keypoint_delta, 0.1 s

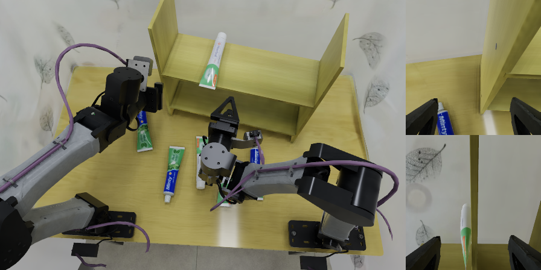R 56 663 374, 27 -1 96, 1 100 1, 58. L -156 672 453, 19 55 81, 98 -3 -21, 62. Camera 893, -2 91 41, 100 2 0

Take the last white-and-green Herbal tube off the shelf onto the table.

R500500500500496500500505500 L546462492496516493486512490
